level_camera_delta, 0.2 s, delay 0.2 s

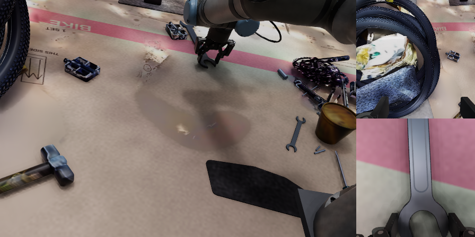R 256 683 1123, -4 99 15, 98 1 20, 66. L -483 -40 621, 2 88 48, 100 0 -4, 87. Camera 708, 14 66 74, 98 -20 0

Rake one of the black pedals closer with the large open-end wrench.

R501503504500499500460 L500500500500500500501
